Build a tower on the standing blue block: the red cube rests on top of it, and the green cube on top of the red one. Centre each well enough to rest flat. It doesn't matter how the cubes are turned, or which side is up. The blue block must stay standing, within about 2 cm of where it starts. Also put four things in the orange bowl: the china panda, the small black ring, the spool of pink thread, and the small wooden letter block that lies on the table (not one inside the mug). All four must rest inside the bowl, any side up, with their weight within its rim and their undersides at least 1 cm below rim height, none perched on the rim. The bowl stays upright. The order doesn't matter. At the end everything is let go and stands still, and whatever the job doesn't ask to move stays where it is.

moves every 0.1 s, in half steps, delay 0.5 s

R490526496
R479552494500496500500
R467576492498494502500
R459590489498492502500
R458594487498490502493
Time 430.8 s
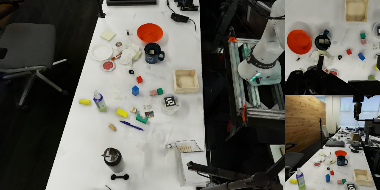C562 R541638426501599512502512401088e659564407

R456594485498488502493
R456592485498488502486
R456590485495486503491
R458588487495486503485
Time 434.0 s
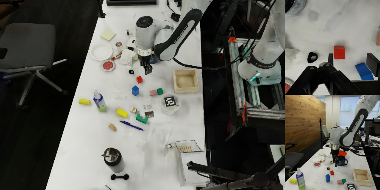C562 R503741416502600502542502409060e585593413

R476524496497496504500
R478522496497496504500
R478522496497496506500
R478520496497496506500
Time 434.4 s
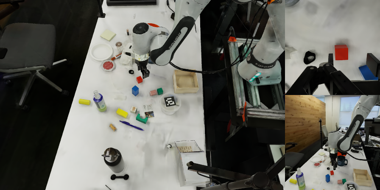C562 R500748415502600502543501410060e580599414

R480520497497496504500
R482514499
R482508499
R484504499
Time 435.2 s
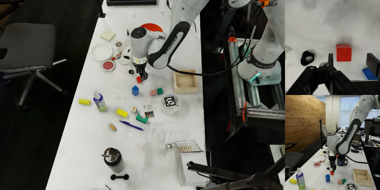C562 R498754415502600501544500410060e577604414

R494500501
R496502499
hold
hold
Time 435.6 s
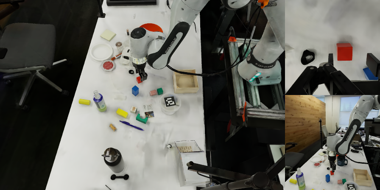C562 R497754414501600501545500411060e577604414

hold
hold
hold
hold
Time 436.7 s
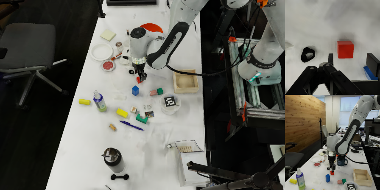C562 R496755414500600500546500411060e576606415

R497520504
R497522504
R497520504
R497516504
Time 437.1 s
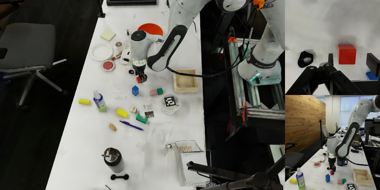C562 R497760415501600500547500412060e574609415

R497510506
R497506506
R499502506
R499502506502498500460
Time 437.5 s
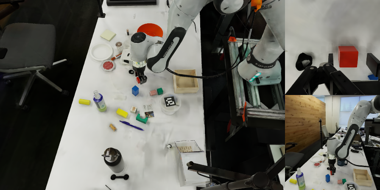C562 R496763414501600500547499412060e573611415

R499502506502498500460
R499502506502498500460
R499500504502498500460
R501500504502500500463
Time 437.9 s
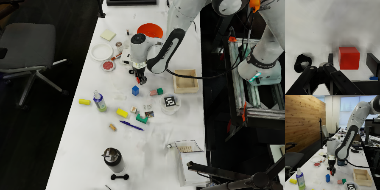C562 R496764414501600500547499412060e573612415

R501500504502500500470
R501500504502500500470
R502500502502500500470
hold
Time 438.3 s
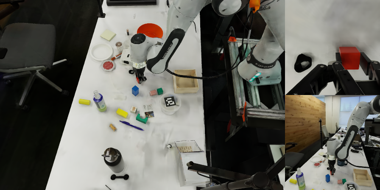C562 R496764414500600500547499412030e573612415

hold
hold
hold
hold
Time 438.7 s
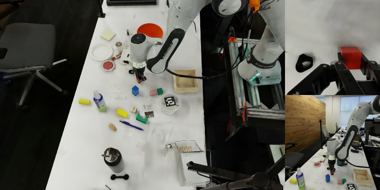C562 R496764415500600500548500412030e573612415

hold
hold
hold
hold
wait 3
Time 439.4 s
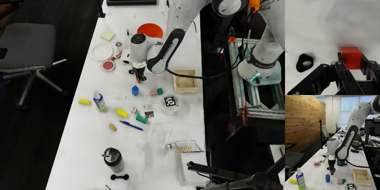C562 R496764415500600500548500412030e573612415

R502470498
R502438498
R499398484
R497364467
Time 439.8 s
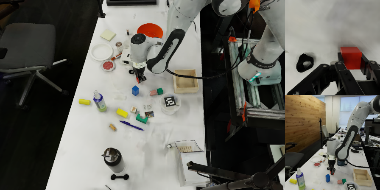C562 R496764415500600501547501412030e573611415

R499372443
R502392425499498494490
R510430439499498492490
R510460443499498492490
R508480451499500492490
R506486454499500494490
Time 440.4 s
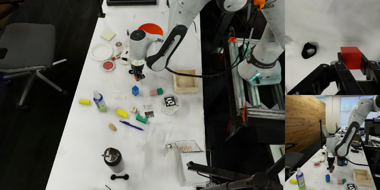C562 R492752412497600501547502412030e576606413

R502486466499500494490
R499492471499500494490
R497496479499500494490
R495500483499500494490
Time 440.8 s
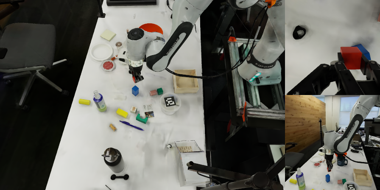C562 R491745402497600501548502412030e579601409

R493504483499500494490
R491508482499500494490
R491510482499500494490
R489510482
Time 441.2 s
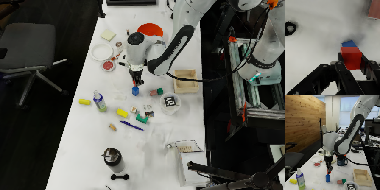C562 R492745397497600501548502412030e579601407

R490506486
R489502490
R491498494
R492496497
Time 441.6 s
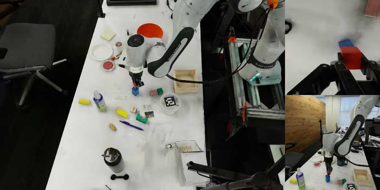C562 R492746395498600501548502412030e578602406

R492494497
R494494497
R494494497
R496498497
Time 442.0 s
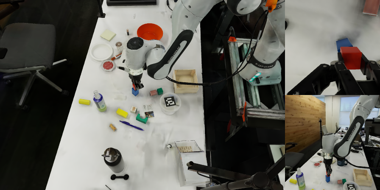C562 R491748393498600501548502412030e578603405

hold
hold
hold
hold
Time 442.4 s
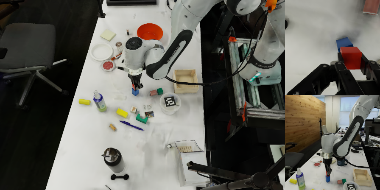C562 R491747393499600501548501412030e577603405

hold
hold
hold
hold
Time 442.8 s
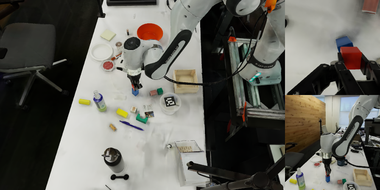C562 R490747393500600501548501412030e577604405

hold
R500504502
R499510504
R499512504
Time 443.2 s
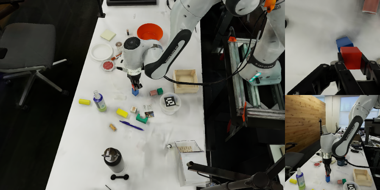C562 R490747393501600500548500412030e577604405

R499510504
R497508504
R496504501
R494504501
R494504501
R496504501
R498504502
hold
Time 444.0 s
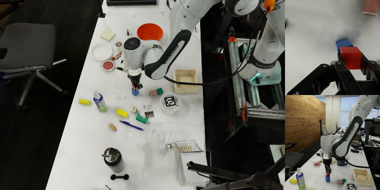C562 R491748393501600501547500412030e577604405

hold
hold
hold
R498500502500500502530
R498500500500500502530
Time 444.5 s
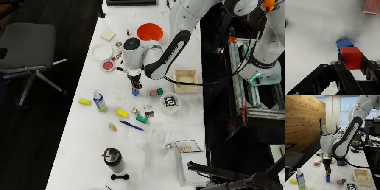C562 R491749393501600501548500412030e576605405

R498500500500500502530
R500500500500500500522
R502500500500500500513
hold
hold
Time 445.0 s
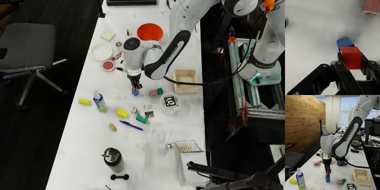C562 R490749393500600500548500412038e576605406

hold
hold
hold
hold
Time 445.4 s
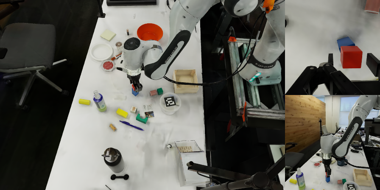C562 R490749393500600500548500412060e577605406

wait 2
R505470497
R505440493
R519430469501502496500
R536428443503504492500
R556444422504508487500
R564460411507512485500
R566476412507514483500
R565484418509516483500
R561490425509518481500
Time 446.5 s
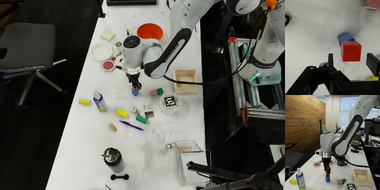C562 R489743391499600500549501413060e578602404

R559492429509520481500
R553492428512520480500
R549494425510520479500
R544498420510520479500
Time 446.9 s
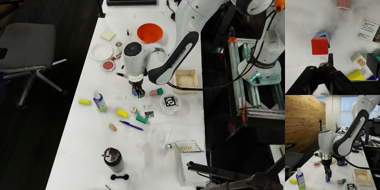C562 R496741377504600502546500411060e581599398

R540506418510520479500
R540512418510522477500
R539516415508522477500
R539516413508522477500
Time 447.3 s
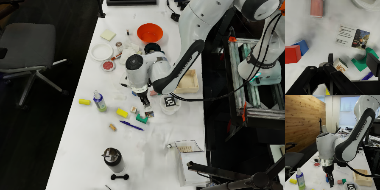C562 R504741366513599505540500408060e581600392

R537516413508522477500
R537516413508520477500
R537516413506520477500
R539516411506520479500
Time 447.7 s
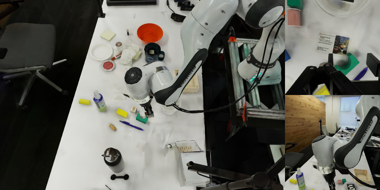C562 R511742354522597508533500406060e581602387

R539516413506520479500
R541518414508520479500
R541518414508520479500
R529510436505516483500
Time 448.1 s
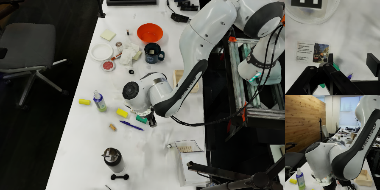C562 R517745342531595508526500404060e580608381

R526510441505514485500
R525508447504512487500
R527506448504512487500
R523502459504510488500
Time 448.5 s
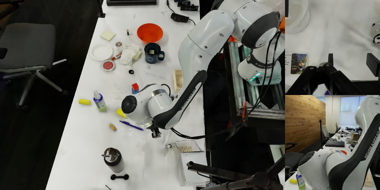C562 R523749330539592508520500402060e579615377

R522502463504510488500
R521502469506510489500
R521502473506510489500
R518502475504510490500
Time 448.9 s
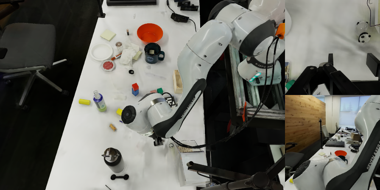C562 R527752323543590506516499401060e578620374

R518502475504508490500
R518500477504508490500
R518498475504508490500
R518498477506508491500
